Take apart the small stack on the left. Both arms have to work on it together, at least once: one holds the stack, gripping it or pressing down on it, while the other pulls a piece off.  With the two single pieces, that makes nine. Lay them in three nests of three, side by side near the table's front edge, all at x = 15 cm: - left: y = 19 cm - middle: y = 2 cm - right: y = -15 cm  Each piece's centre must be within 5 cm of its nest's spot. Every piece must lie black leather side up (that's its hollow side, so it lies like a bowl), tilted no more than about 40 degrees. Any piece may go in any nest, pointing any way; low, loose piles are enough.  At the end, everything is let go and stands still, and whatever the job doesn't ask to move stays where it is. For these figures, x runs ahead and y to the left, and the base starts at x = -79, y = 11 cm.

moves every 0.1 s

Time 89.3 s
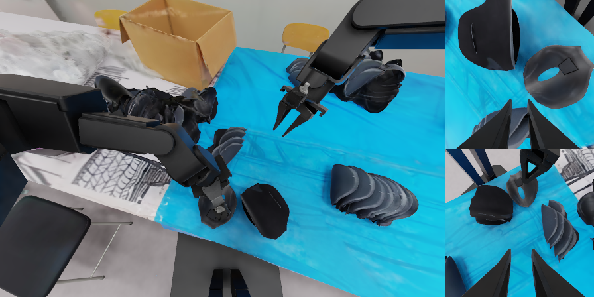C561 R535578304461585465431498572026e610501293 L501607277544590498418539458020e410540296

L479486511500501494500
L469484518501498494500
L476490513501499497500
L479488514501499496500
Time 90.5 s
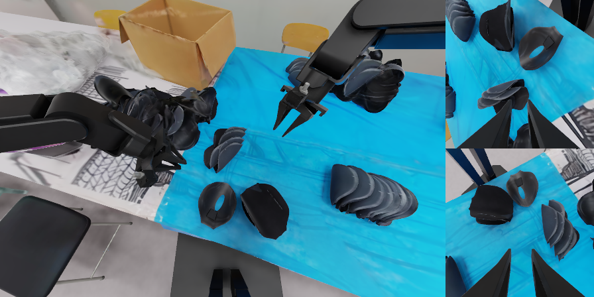C561 R535578304461585465431498572026e610501293 L472595288563578493428554457020e378524268

L481496516501499497500
L479498517501497498500
L482499515501497498500e492500485
L485500513e494501489
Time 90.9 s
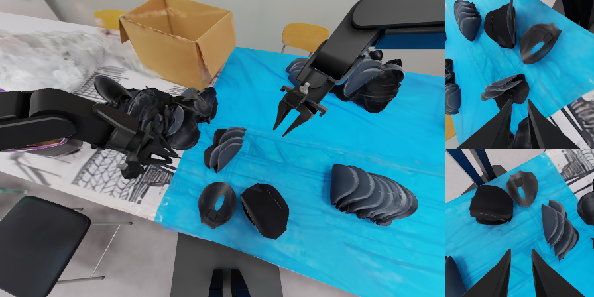C561 R535578304461585465431498573026e610501293 L466592292566574493431558456020e375522262

L489501510500498499500
L491502509500499499500
L490503509501498499500
L489503508501498499500
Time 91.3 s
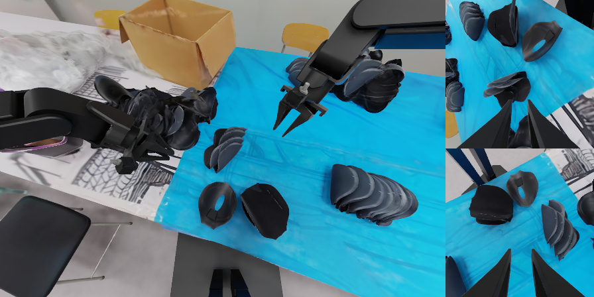C561 R535578304461585465431498573026e610501293 L464592294569572493433560457020e374522260

L488504507500498499500
L490504507
L492505506
L495504504
